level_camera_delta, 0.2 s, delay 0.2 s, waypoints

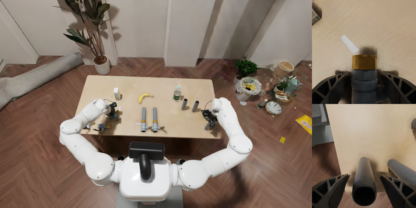R 434 1161 577, 0 100 1, 18 -1 98, 53. L -305 1256 690, 26 93 27, 72 0 -70, 55. Camera 1273, 2 84 54, 100 -2 0

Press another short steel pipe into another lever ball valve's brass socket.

R500500500500500500463 L499500501500500500467
